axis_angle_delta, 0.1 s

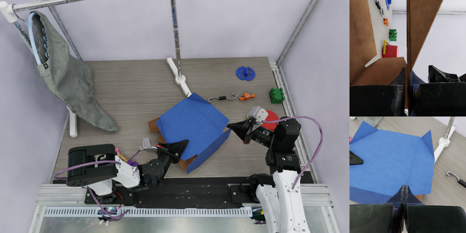R 209 -186 223, 59 79 -13, 80 -59 4, 0. L 178 -9 145, 90 -44 -4, 3 -2 100, 3. Camera -175 17 950, 51 1 -86, -1 -100 -2

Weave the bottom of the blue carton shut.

right position: -0.7 0.7 -0.4; rotation: 0.27 0.66 0.70 3.7; gripper: 0.0
left position: 0.5 0.0 -0.3; rotation: 0.93 0.06 0.37 1.4; gripper: 0.0
